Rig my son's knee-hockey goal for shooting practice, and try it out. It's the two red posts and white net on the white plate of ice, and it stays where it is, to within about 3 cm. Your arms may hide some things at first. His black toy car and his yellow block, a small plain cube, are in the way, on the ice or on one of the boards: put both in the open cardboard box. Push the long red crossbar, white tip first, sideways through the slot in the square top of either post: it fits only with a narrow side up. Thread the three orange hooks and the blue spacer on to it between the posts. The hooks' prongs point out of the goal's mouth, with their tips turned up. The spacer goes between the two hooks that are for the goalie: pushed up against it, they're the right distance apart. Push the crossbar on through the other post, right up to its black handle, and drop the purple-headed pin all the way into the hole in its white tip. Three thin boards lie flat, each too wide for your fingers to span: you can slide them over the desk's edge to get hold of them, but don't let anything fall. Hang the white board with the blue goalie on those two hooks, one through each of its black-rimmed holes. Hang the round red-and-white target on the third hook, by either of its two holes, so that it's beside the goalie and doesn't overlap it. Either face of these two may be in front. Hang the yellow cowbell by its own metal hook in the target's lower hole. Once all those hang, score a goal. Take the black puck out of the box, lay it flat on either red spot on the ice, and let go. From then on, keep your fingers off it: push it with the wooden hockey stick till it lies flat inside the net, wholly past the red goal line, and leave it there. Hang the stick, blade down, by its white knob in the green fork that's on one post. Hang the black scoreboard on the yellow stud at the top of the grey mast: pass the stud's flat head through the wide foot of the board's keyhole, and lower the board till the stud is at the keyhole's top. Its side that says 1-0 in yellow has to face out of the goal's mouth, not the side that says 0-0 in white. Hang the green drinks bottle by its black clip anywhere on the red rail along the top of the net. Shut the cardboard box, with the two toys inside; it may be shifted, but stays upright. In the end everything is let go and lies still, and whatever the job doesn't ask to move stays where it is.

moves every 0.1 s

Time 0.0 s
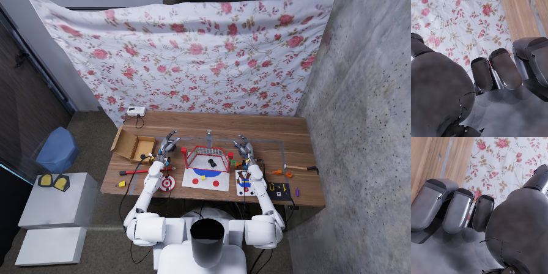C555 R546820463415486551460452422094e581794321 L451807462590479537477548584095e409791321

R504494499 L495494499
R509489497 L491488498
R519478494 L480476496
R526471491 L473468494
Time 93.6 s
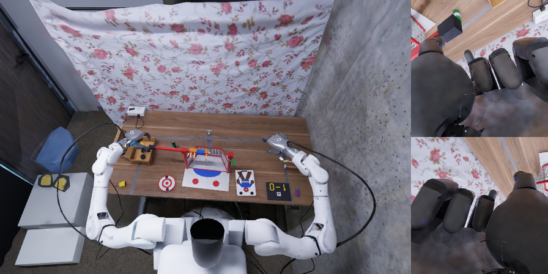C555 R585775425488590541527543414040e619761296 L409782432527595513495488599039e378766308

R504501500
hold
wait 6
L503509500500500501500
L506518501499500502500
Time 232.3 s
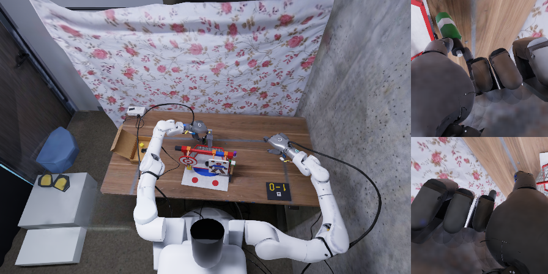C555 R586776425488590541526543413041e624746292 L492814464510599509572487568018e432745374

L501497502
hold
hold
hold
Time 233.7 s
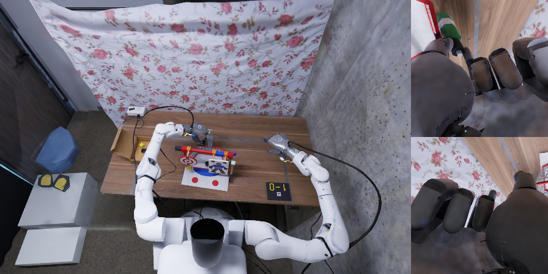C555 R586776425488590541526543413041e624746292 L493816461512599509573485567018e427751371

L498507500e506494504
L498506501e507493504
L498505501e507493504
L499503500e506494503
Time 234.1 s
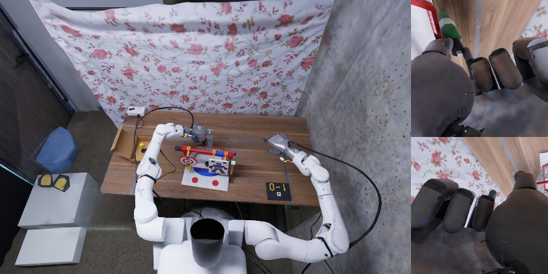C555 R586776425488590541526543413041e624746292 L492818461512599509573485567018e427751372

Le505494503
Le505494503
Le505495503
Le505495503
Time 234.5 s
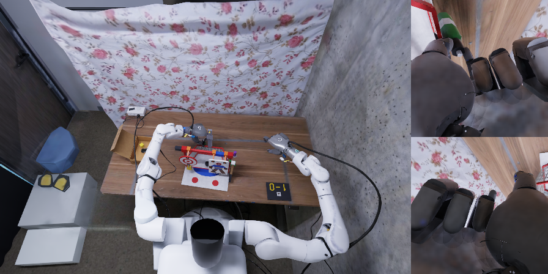C555 R586776425488590541526543413041e624746292 L492818461511599509573486567018e427750372

Le505495503
Le505495503
Le505495503
Le505495503
Le505495503
L500503500e506494503
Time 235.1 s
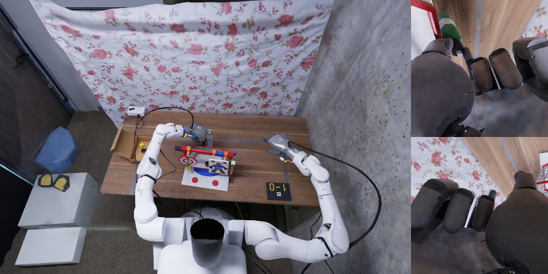C555 R586776425488590541526543413041e624746292 L492818461511599509573486567018e428750372

L500506500499501501490e507494504
L500507500e508494504
L502505501e504498501
L503505500e501502499
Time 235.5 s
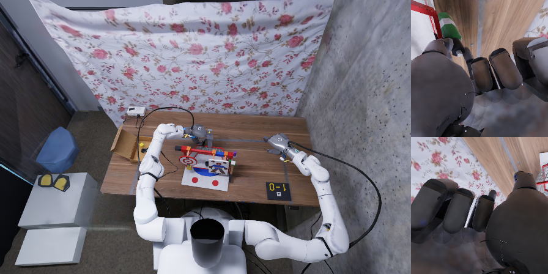C555 R586776425488590541526543413041e624746292 L492821461511599508573487567018e431748373

L500506500e499504498
L500503500e497505498
Le496506497
Le495507497
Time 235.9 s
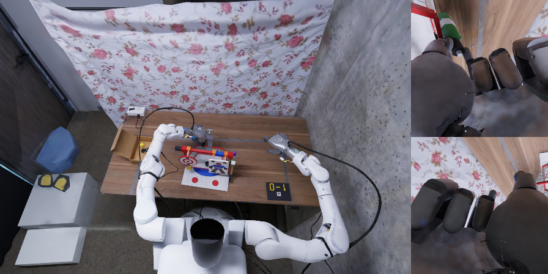C555 R586776425488590541526543413041e624746292 L492822461511599508574487566018e432747374

Le494507497
Le494507497
Le494507497
Le494507497
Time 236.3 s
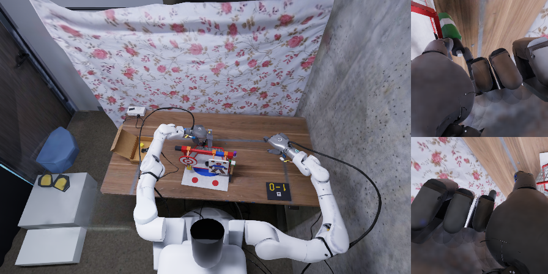C555 R586776425488590541526543413041e624746292 L492822461511599508574487566018e432747374

Le494507497
L499501500500499501515e493506497
L499501500500499501515e493506497
L499501500500500500512
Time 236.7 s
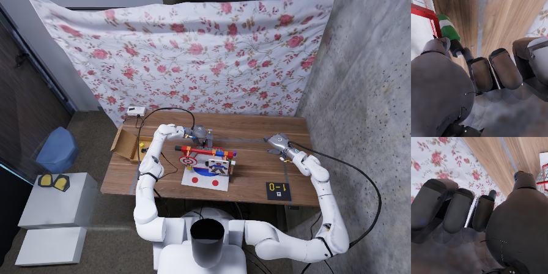C555 R586776425488590541526543413041e624746292 L492822461510599508573487567026e431748373

hold
L502499499e498503499
Le496505498
hold
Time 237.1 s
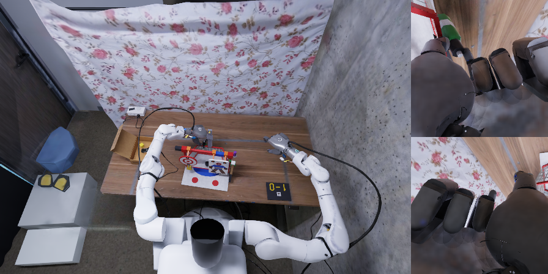C555 R586776425488590541526543413041e624746292 L492822461510599508573487567027e431748373

R503507497497502501500 L500491500
R505514493494504502500 L499482500
R512531485487509504500 L495470501e480506494
R517544479481513505500 L490465500501499499500
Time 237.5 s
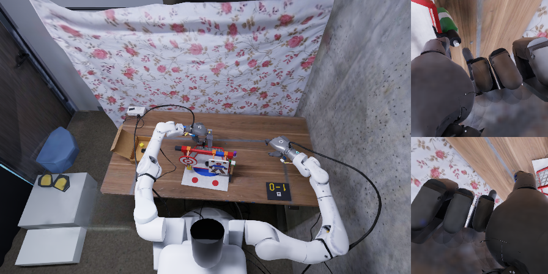C555 R589783421488595530516532407041e623748290 L491814460509599508573488567027e426749372

R520553475479514505500e496516489 L470464500502498498500e465505488
R520555473480513506500e495517490 L450466498503497498500
R520554475481513507500 L435469498502495500500
R521553476481513505500 L436468497502495500500
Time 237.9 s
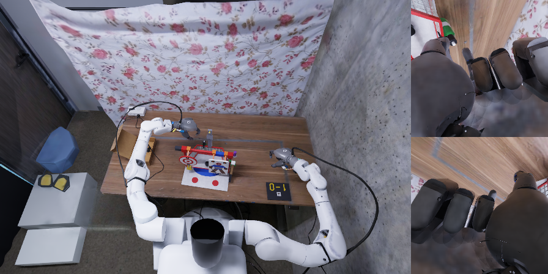C555 R598804411483598506495505400041e622752287 L474800459512599510571484569027e411749367

R520557475481513505500 L439466494503495499505
R519558476482512505500e497509501 L439465491504494498505
R518559478483511504500e497510505 L438469487505493498500
R516557482484511504500 L437473484505492499500e454495461
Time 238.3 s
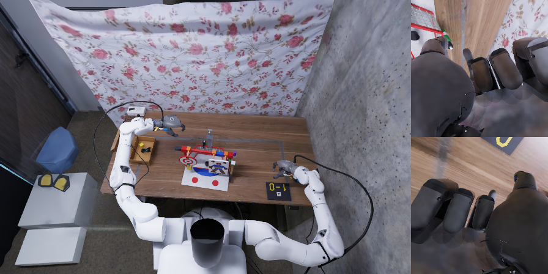C555 R604824403477596487481482403041e621754288 L455787456515598516566478572031e398749359

R512550486487510504500 L435478479505491498505e453493453
R510543489489508503500 L433482475505490499505
R506529494493505502500 L434488471505488498506
R505517498496503501500e496513506 L437491468506488497500
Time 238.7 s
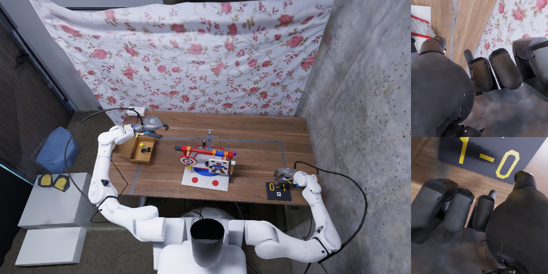C555 R609842397470592474471465411041e621756292 L429775447519594528552466579037e379745336

R503507501e496512502 L445500465505488498505
R499502502 L454506464504487498500
L474512469502491500500e488487444
L488517473501493501500e497512458
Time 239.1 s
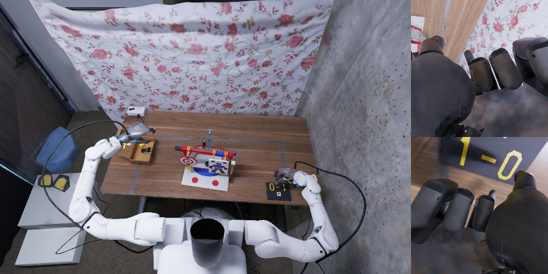C555 R609843398469592474471465411041e620759293 L415773438517591538539458582040e371738315

L497513482501496499500
L497510489
L498507495
hold
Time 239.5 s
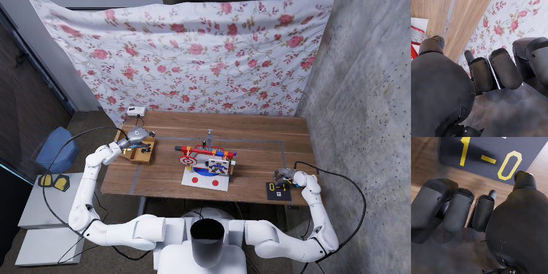C555 R609844398469592474471465411041e620759293 L414776434517591539536457583040e371743309

hold
hold
hold
hold
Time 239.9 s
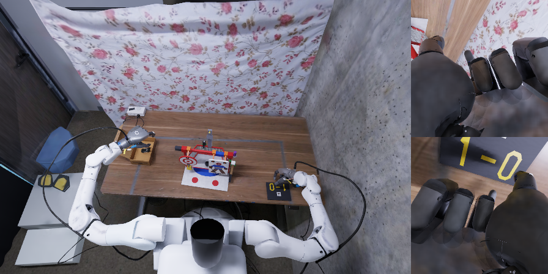C555 R609844398469592474471465411041e620759293 L414776434517590539536457583040e371743309

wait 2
R500509500
R500517500
R499520500
R499518501
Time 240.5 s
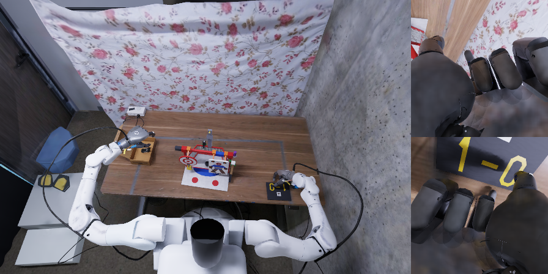C555 R609850398469592474471465411041e619761294 L414776434517590539536457583040e371743309

R500510501
R500503501
R499501496
R498501490
